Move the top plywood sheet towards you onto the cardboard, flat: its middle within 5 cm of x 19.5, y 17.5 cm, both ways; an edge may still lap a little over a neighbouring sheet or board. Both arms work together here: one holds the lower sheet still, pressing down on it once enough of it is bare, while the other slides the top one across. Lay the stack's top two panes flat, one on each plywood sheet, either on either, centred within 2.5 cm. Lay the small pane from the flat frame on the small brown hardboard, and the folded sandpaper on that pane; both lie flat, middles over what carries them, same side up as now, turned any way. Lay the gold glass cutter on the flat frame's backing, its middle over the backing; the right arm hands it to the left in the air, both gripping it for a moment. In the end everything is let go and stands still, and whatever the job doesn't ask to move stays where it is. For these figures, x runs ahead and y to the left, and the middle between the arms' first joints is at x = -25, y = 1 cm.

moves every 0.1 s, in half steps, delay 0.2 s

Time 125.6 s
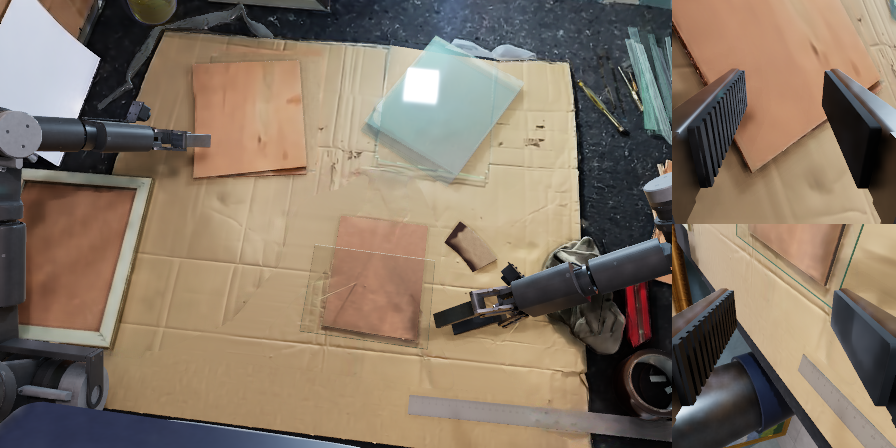C564 R537729317418555487555583508052e625605304 L440729398562567542578454459042e393710291

L507508523514500510500
L507506523514498510500
L511506523514498510500
L511508523514500510500e489504495
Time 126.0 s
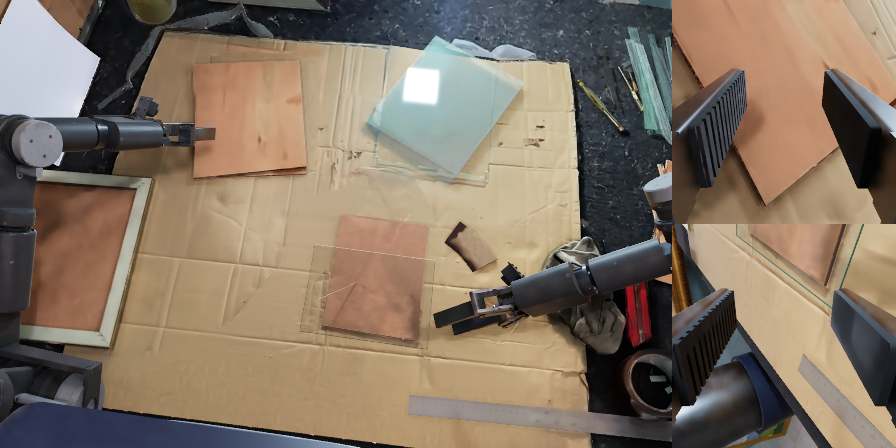C564 R537729317418555487555583508052e625605304 L441730403556566549582463456042e391711289

L511508523511500509500e483504496
L507510521512500511500
L506506513507498507500
L506508513507498505500
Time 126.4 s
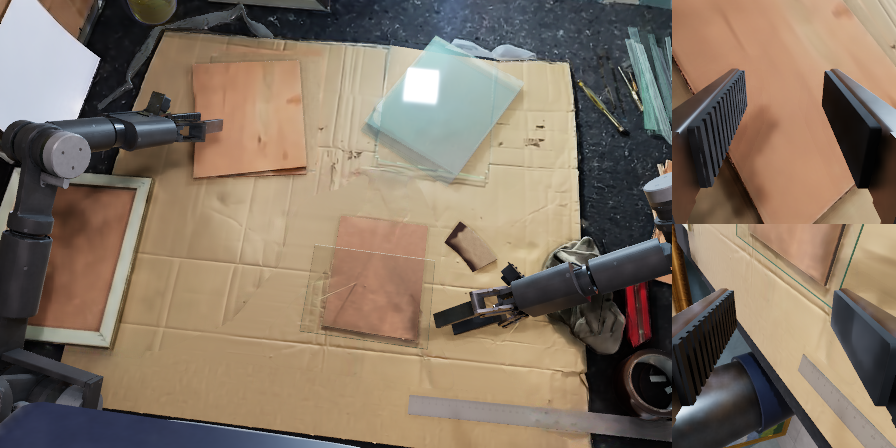C564 R537729317418555487555583508052e625605304 L443730408552565556584472454042e391711288

L507506519511500507500e484502498
L508508515509500507500e480502499
L504508514507500507500
L504506514507500505500
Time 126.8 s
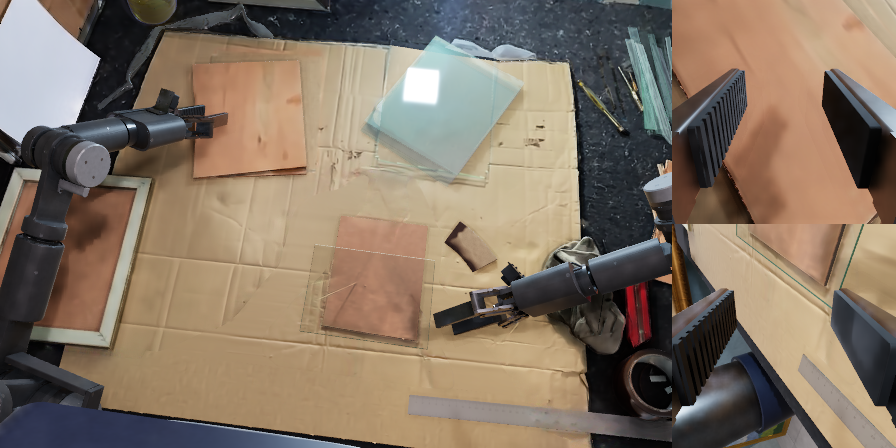C564 R537729317418555487555583508052e625605304 L444731412548563561586480453042e391712287

L506506513507498505500
L505506509505498505500
L507504507505500503500e480500503
L503504508505500503500e474500504
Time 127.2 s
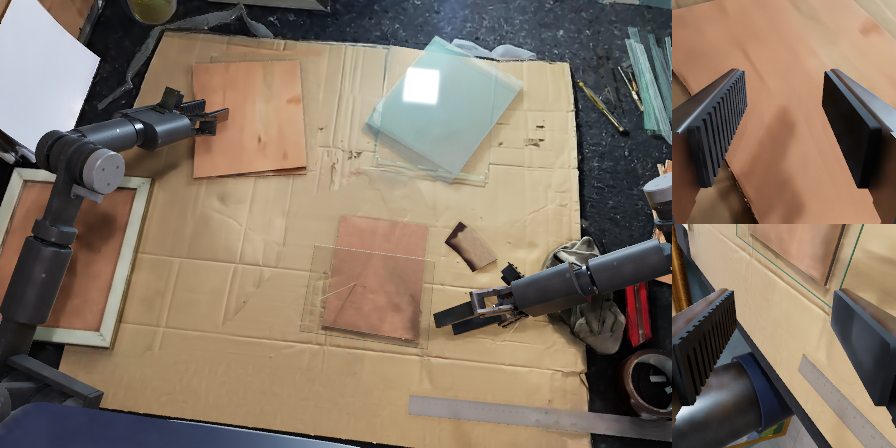C564 R537729317418555487555583508052e625605304 L444733416544562566588488453042e391712287

L499506506505500505500
L501504508505500503500
L503504508
L503504506502500502500
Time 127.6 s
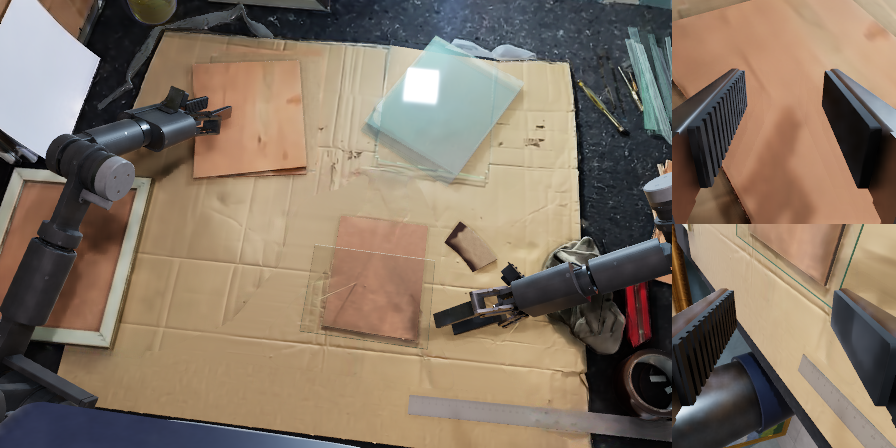C564 R537729317418555487555583508052e625605304 L445733418542560568588492453042e389712287

L503502506505500503500
L503502506e484500502
L503504504502500502500e480498505
L501504504
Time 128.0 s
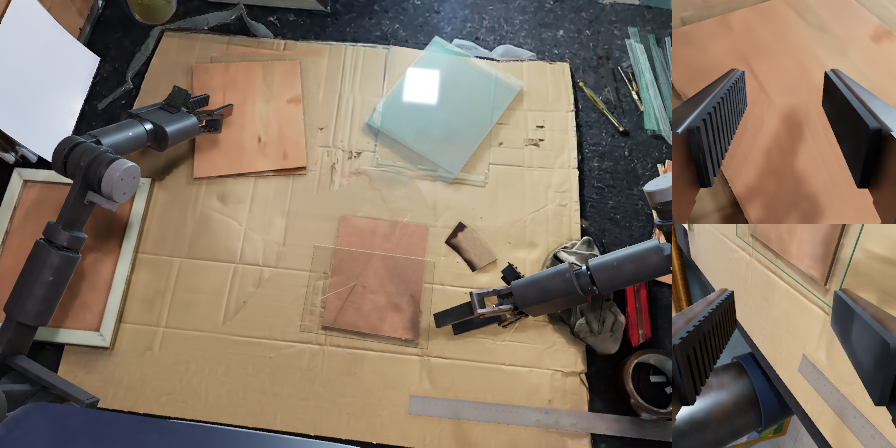C564 R537729317418555487555583508052e625605304 L446733419541559569588494453042e389712287

L501502504502500502500
L501500504
L503502504502500502500
L501502504
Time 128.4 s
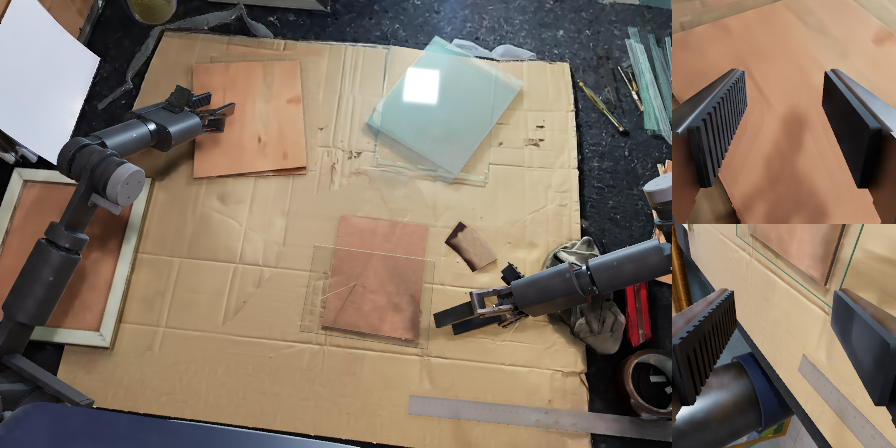C564 R537729317418555487555583508052e625605304 L446734420540558571588496453042e387712287

L503504504502500502500e490498503
L501502504e488498504
L500504502503500504500
L501502504
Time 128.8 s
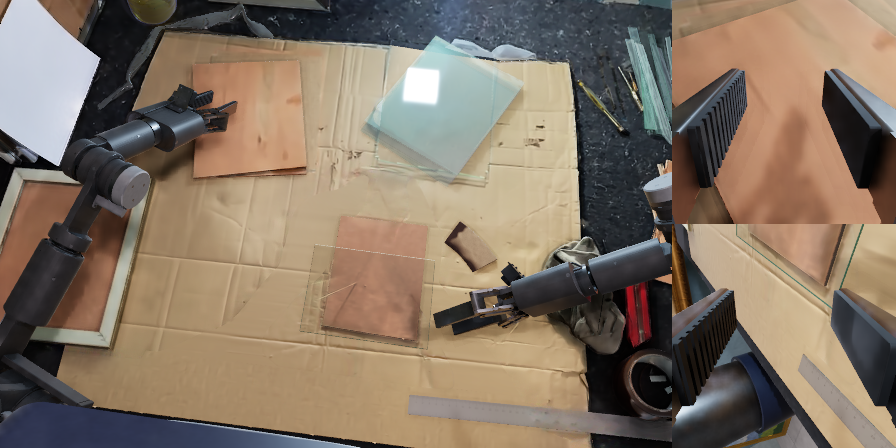C564 R537729317418555487555583508052e625605304 L447734421540557572588498453042e387712287

L503502504
hold
hold
hold
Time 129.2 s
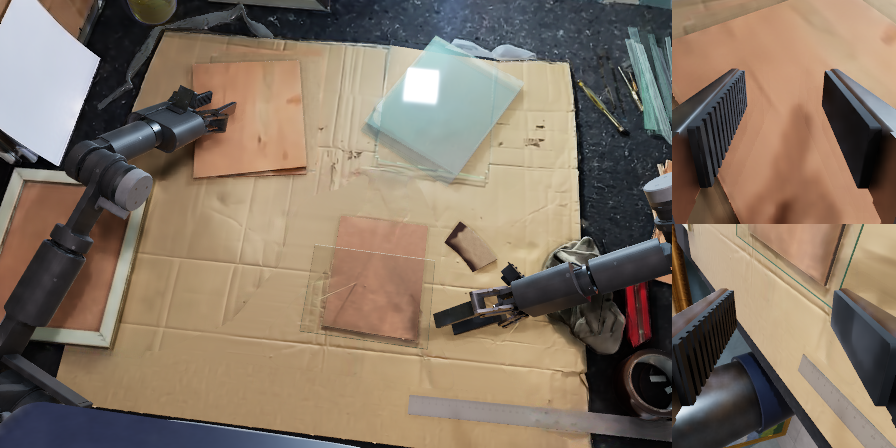C564 R537729317418555487555583508052e625606304 L446735422538558572588500453042e387712287

hold
R482504504508498503500e502508502
R440510518525490509500e501534506
R392512535544484514500e499560508
R361504549557484518500e499578508
R360490556559486518500e499582506
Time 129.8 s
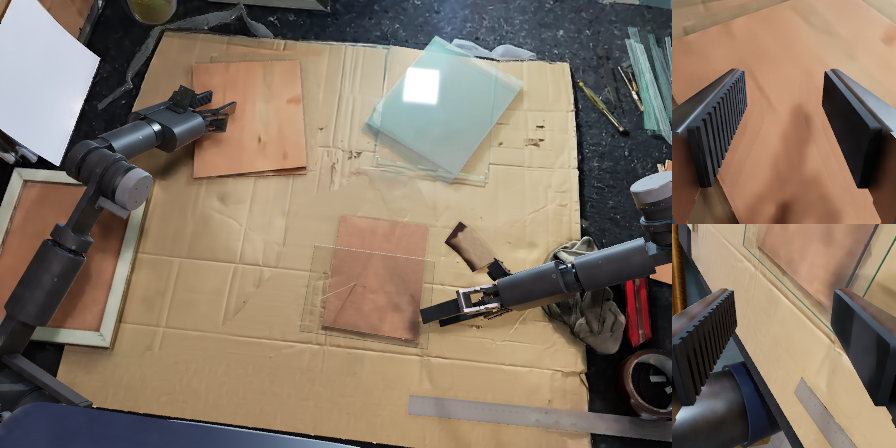C564 R532730319417555490553583518052e625608304 L446735422538557572588500453042e387712288

R383480557550492513500e496570503
R427482540532498510500e498546500
R471490512511500505500e500520500
R494500501
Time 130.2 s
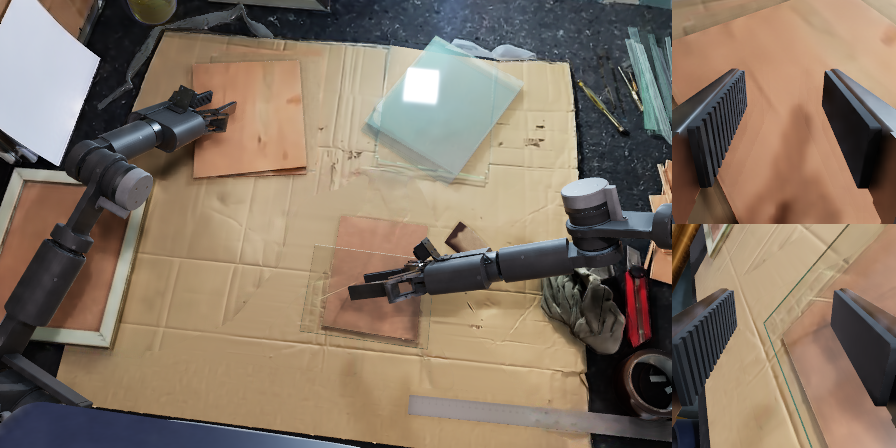C564 R503728332412546504539570560052e624624306 L446735422538557572588500453042e387712288

hold
hold
hold
R494500501502500502500e500506500
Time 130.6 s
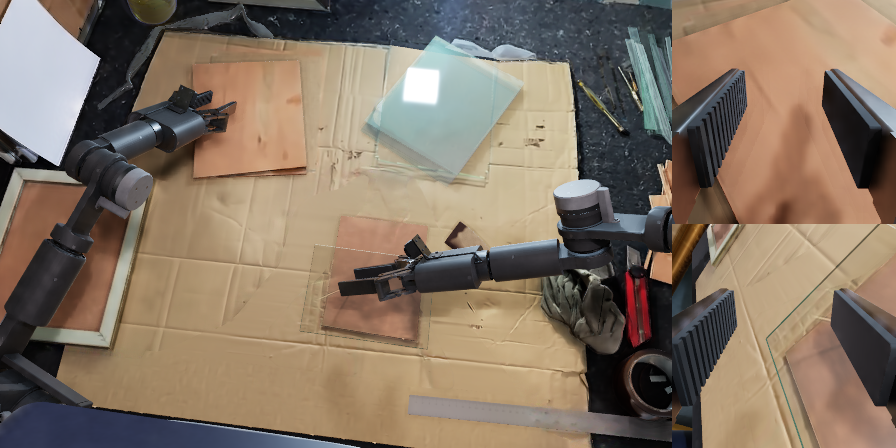C564 R501728333411545505539569562052e624626306 L446735422538557572588500453042e387712288

R475500509508500503500e494518501
R450502517516500502500e486534504
R427500524523502503500e478552505
R408494533529504506500e471568506
R394486539531504506500e464580503
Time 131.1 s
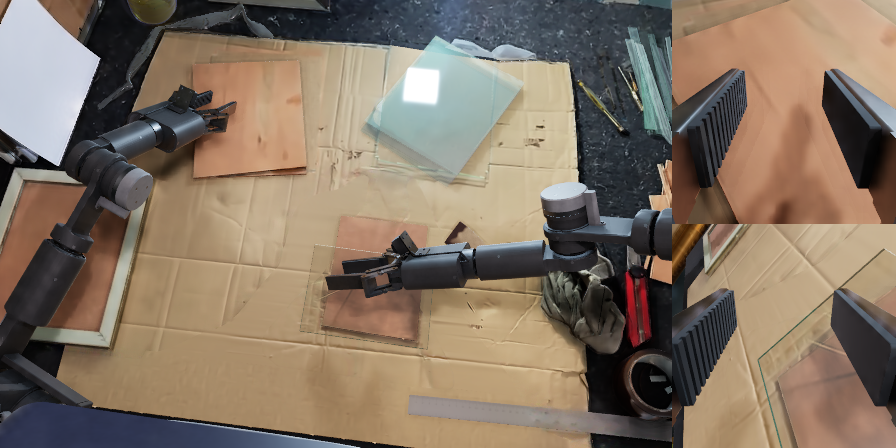C564 R497729336411544509539564566052e623630306 L446735422538557572588500453042e387712288

R389484546533508504500e458590500
R389472558537512505500e451598493
R398470565533518502500e445602485
R415472568530522498500e443602480
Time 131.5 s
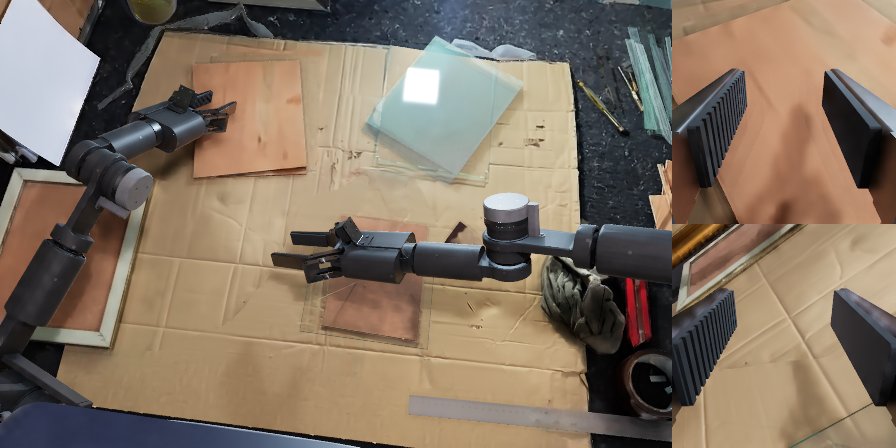C564 R474726348411537526542543580052e615648306 L446735422538557572588500453042e387712288

R433476574525526494500e441606470
R461484580519532491500e438602462
R484496575513532488500e439596456
R506510572506530483500e441586454
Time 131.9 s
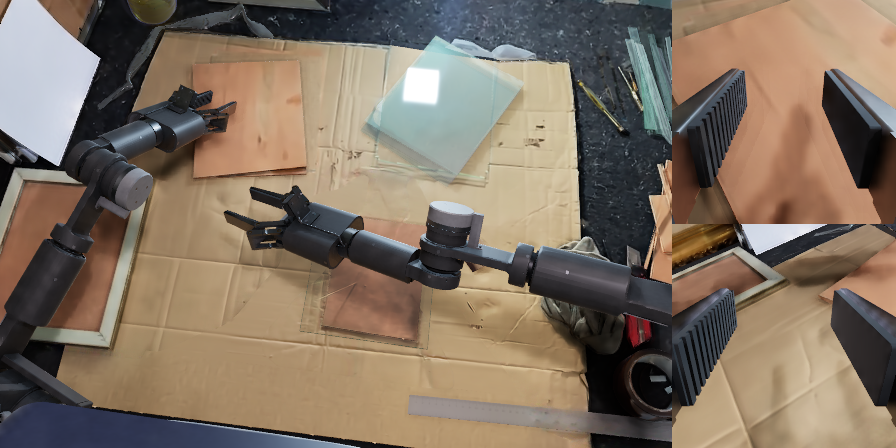C564 R459721365420533550558520579052e603669302 L446735422538557572588500453042e387712288

R525528561500528482500e443576451
R539538549494526483500e447568451
R545548534489522481500e451558452
R545550522488520484500e458546459
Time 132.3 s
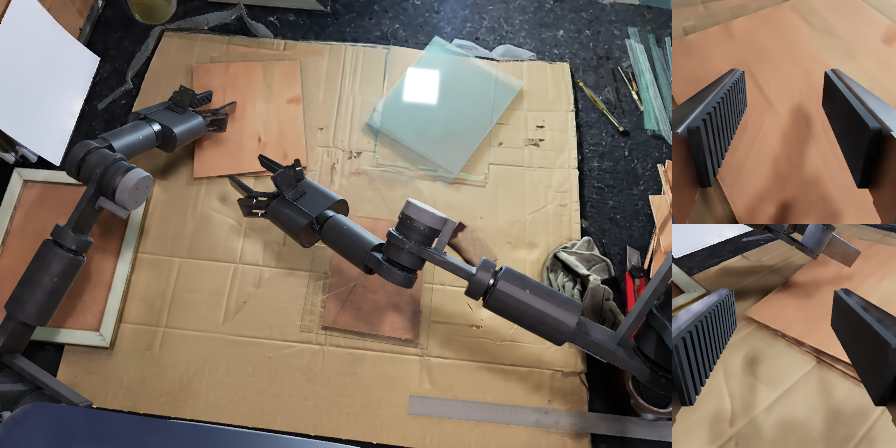C564 R462724380438540568575506566052e591686293 L446735422538557572588500453042e387712288

R540548509488514487500e465534466
R529538502490508489500e476524473
R518524500493506495500e484514484
R504508499e493506493
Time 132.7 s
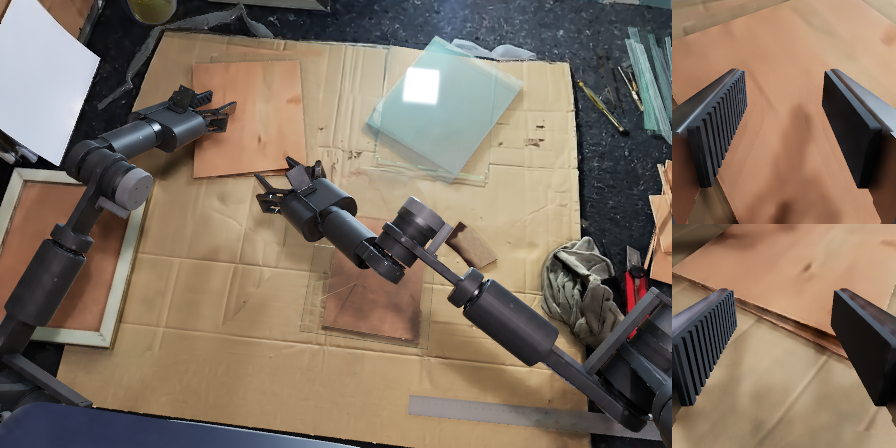C564 R472734385453552571583500556052e583694285 L446735422538557572588500453042e387712288

hold
hold
hold
hold
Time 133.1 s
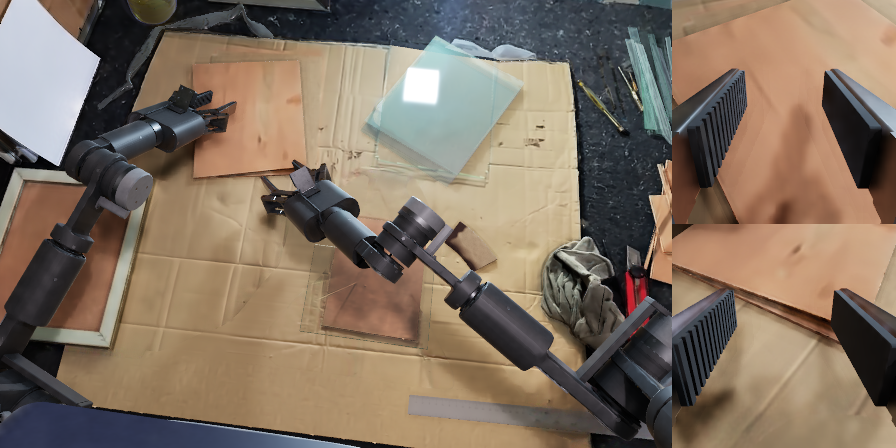C564 R473736385455554571584500554052e582696283 L446735422538557572588500453042e387712288

R500502502 L501506504
R499506504 L503510506
R499506504 L503512506
R498504502 L503508504
R499504504 L503508504
R499504504 L503508506
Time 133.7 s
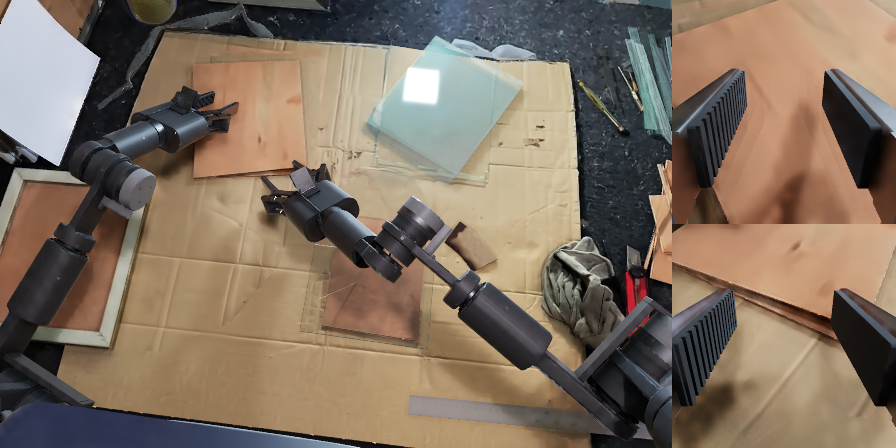C564 R473737386455555571584500554052e581696283 L447737423538557572588500453042e387712288

R501504504 L503508506
R501504504 L501506504e488498504
R499502504 L503506504e486498504
R498502502 L500506502
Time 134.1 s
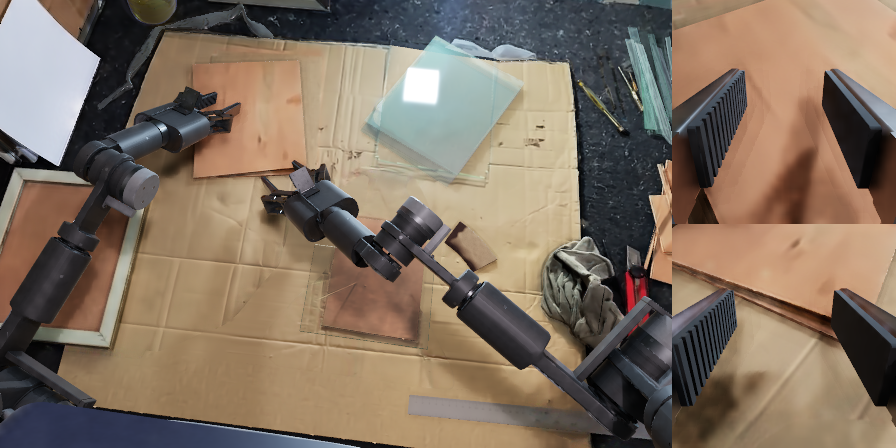C564 R473738386455555571584500554052e581696283 L448738424538557572588500453042e387711288

R500502502502500502496 L498504502
R500502502 L500504502
R500504502 L500506500
R500504502 L500506500
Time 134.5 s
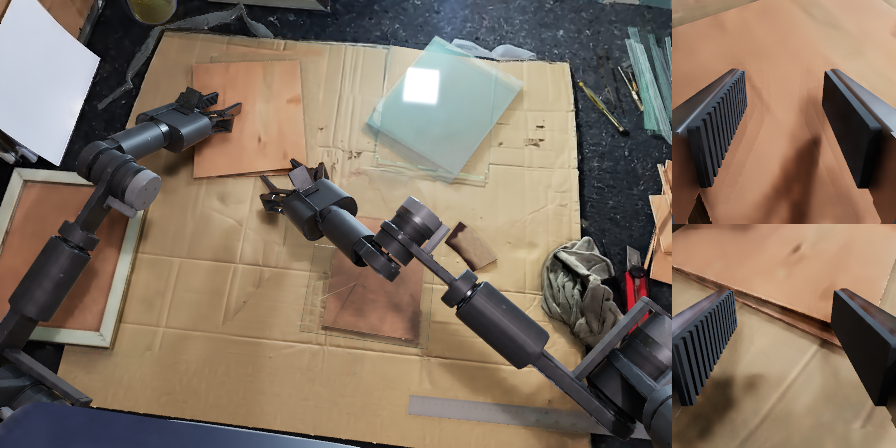C564 R472738387454553571584500554051e581696283 L448739424538557572588499453042e386711289

R500504502 L500506500
R498504502 L500506500
R498504502 L500506500
hold
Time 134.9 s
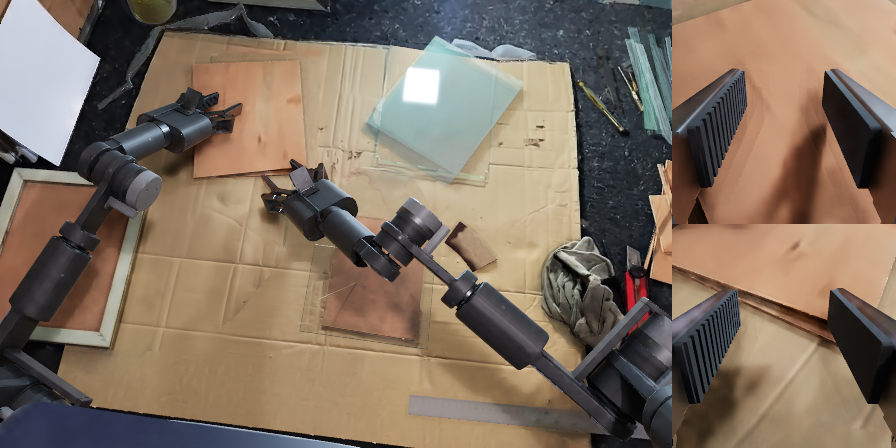C564 R472738388455553571584500554049e580696283 L448740425539557572588499453042e386711289

R500502502 L500504498
R501504504 L500504498
R501504504 L498504498e488500498
R499502504 L498504498e486500498
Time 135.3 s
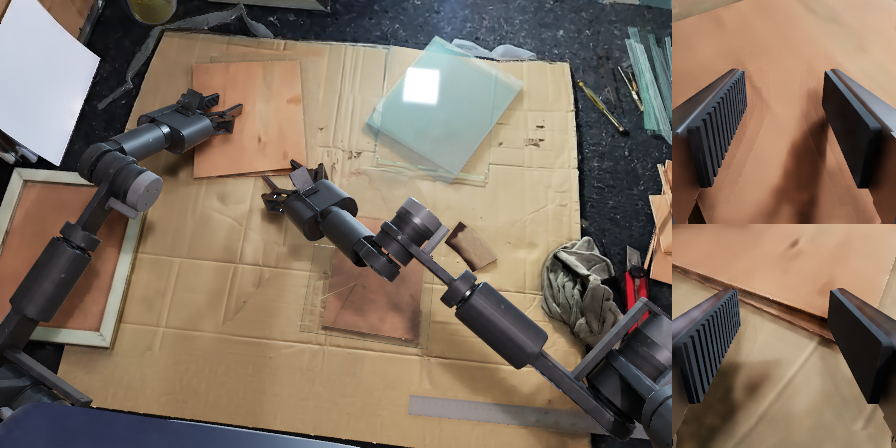C564 R472739388455554571584500554049e580696283 L448740425539557572588499453042e386711289

R499504504 L495506497
R500504502 L497506496
hold
hold
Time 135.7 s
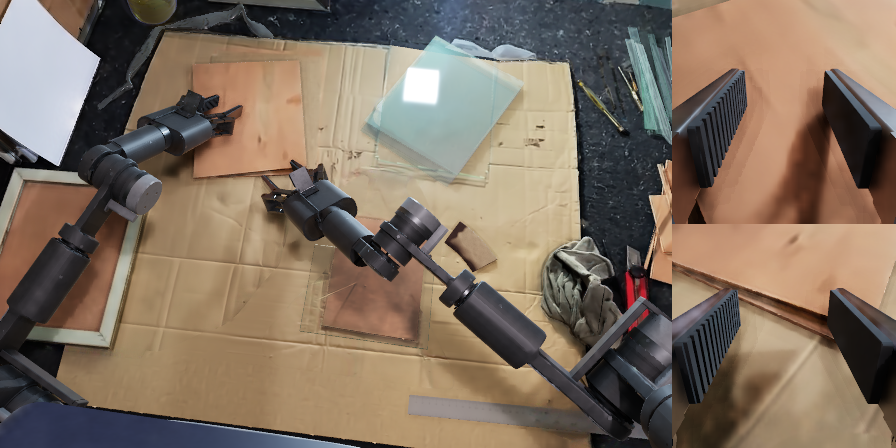C564 R472740388455554571584500554049e580696283 L448741424539557572588499453042e385711289

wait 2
R500508502
R499516504
R500518502
R502516498
